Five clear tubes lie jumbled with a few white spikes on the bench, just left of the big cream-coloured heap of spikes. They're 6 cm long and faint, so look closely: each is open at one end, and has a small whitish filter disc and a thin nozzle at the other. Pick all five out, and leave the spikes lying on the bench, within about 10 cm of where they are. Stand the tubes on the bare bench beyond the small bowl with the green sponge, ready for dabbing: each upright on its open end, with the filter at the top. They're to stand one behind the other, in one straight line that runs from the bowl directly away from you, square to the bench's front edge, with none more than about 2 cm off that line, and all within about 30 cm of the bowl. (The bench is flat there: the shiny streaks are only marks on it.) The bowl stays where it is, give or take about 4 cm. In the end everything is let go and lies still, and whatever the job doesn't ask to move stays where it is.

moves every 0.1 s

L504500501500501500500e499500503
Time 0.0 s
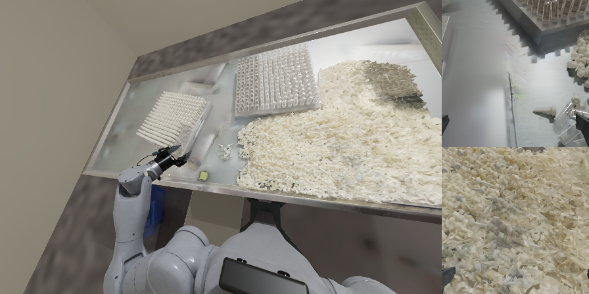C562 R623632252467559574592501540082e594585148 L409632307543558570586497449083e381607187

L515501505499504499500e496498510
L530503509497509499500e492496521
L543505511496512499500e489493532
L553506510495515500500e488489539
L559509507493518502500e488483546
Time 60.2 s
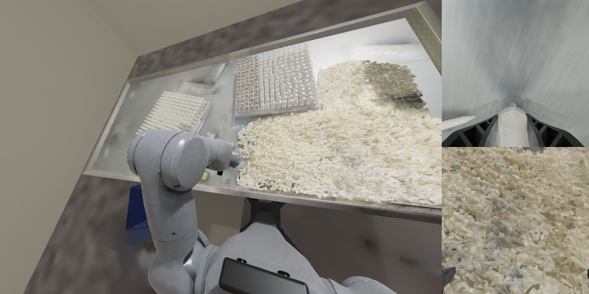C562 R623632252467559574592501540082e594585148 L439678294458590510475500403018e461545265

L501477501
L502474501
L502483502
L501494502e495496498
Le495500501
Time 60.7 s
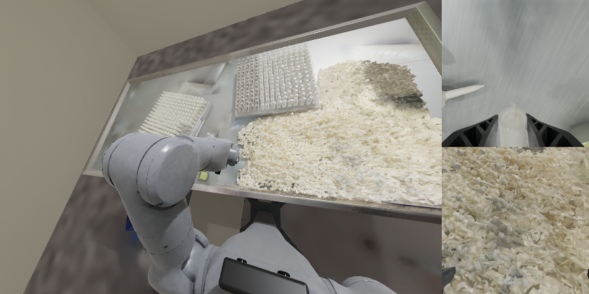C562 R623632252467559574592501540082e594585148 L440670294458590511475500403018e460539260

hold
hold
hold
L500500500510479498490
L500500500520457495490
L501501499522452493490
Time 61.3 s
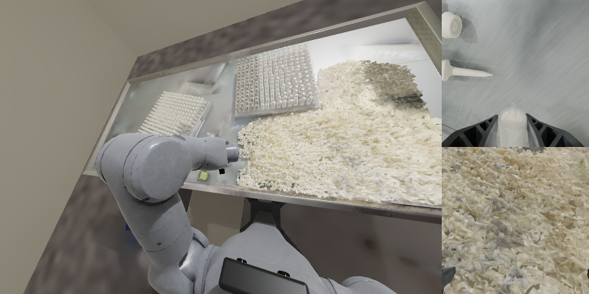C562 R623632252467559574592501540082e594585148 L440670294458590511517520403018e455539261

L502501499521455494490
L500501499512473497490
L500501500514470496490e497500500
L500500501521456494490
L499500500523451494490
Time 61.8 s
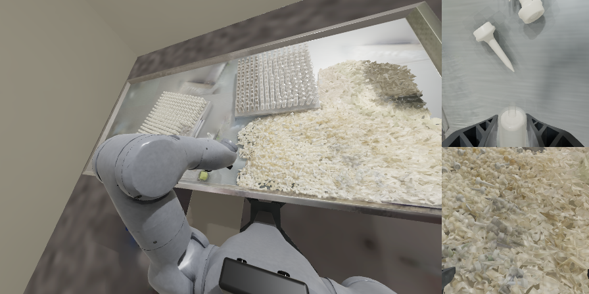C562 R623632252467559574592501540082e594585148 L440671294459590511577541452018e450540262

L498499501523451495490
L491496506519475494490e414513506
L490497504517490488490e426506493
L486495505516500490490
L482494507517502492490
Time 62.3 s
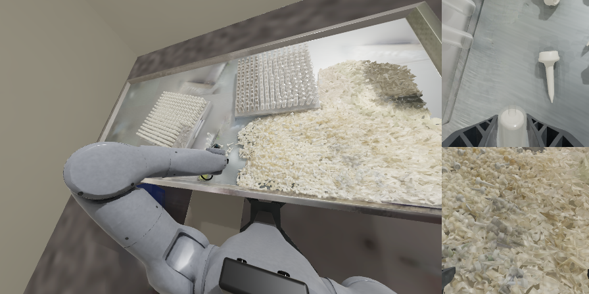C562 R623632252467559574592501540082e594585148 L435668299467589532592538490018e425541259

L479494507517502492490e465497480
L478494507516502492490e466500480
L479496507515502491490
L478497508515502491490
L478499508515502491490
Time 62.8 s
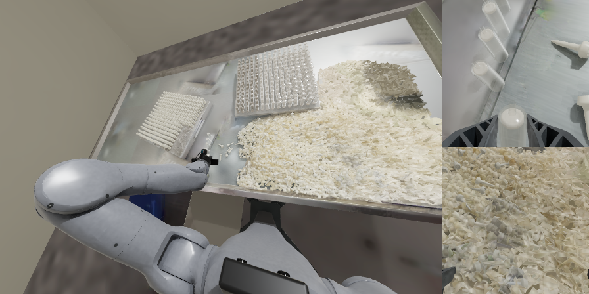C562 R623632252467559574592501540082e594585148 L426665305484578561597525493018e410542251

L478501508515502491490
L480504507515503491490
L481507508515503491490
L484511506514503491490
L487514504513503491490
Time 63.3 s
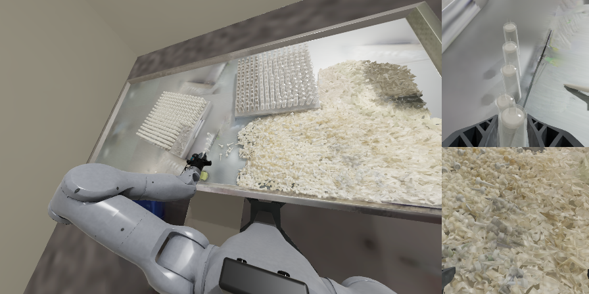C562 R623632252467559574592501540082e594585148 L419666311503557582599509490018e400552250

L491512500506501495490e471528488
L494510499507501494490e466530479
L498504505514503490490
L493508500508501494490
L494509498e483517482
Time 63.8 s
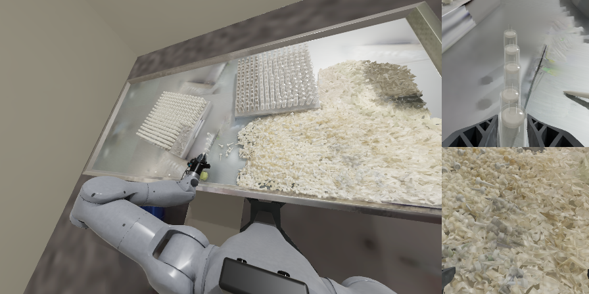C562 R623632252467559574592501540082e594585148 L418670311513544589599501486018e387566245

L499505501e483514478
L497504502
L498505501
L498505500e490512486
L498505500e489512483
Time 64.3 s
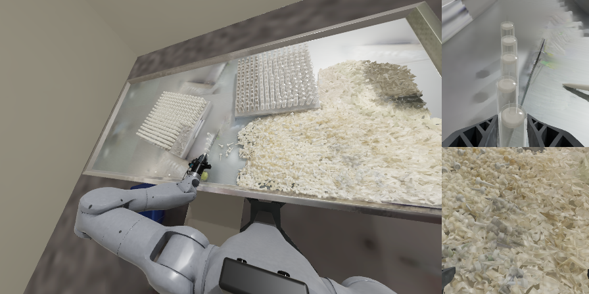C562 R623632252467559574592501540082e594585148 L418673311513544589599500486018e382572238

L498503501
L498501501
L498501501
hold
hold
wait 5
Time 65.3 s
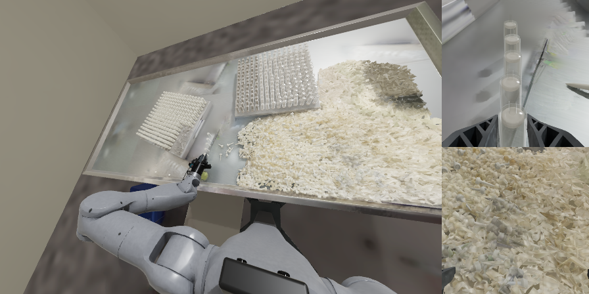C562 R623632252467559574592501540082e594585148 L417673312512543589599500486018e381574236

L500500500500500500517
L500500500500500500517
L500500500500500500512
hold
hold
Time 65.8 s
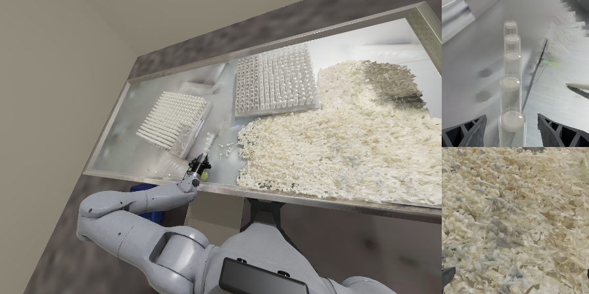C562 R623632252467559574592501540082e594585148 L417673312512543589599500486033e381573236

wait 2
L499498496
L499496492
L499490484
L498485479e504479495
L498482477499500501521e504476491
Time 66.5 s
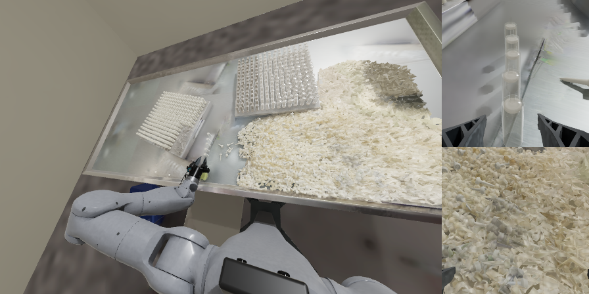C562 R623632252467559574592501540082e594585148 L416669304512544589599500486039e383567236

L497479478500499500521
L498473481501500500538
L497471481500500500529
L499482489500500501515e506479488
L499494497e498494486
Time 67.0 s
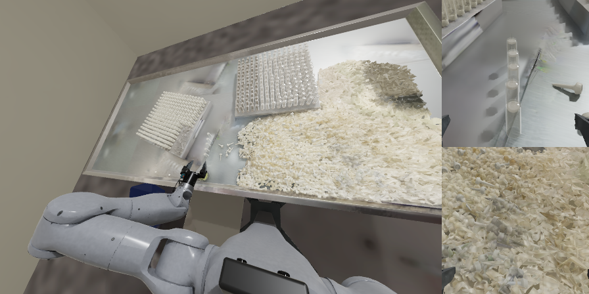C562 R623632252467559574592501540082e594585148 L415659296512544589599501487082e388554234

L500497501
hold
hold
hold
hold
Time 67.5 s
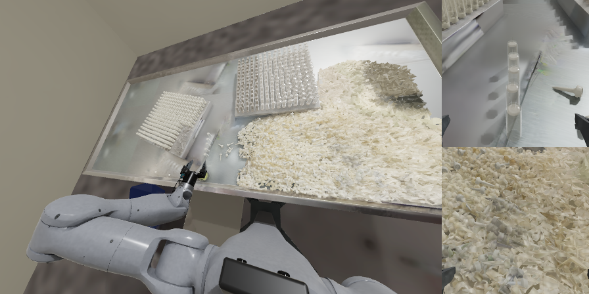C562 R623632252467559574592501540082e594585148 L415658297511543589599501487082e387554233

hold
hold
hold
hold
hold
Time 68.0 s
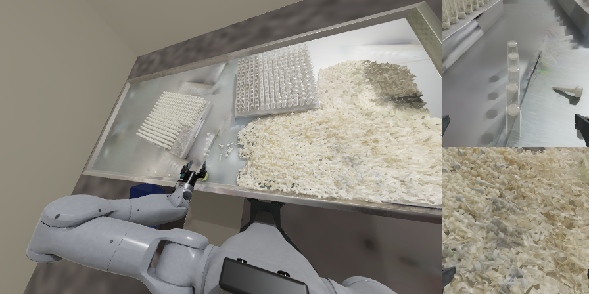C562 R623632252467559574592501540082e594585148 L415658297511543589599501487082e387554233

hold
hold
hold
hold
hold
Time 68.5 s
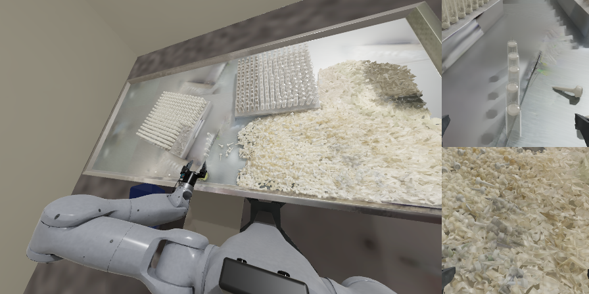C562 R623632252467559574592501540082e594585148 L415658297511543589599501487082e387554233

done
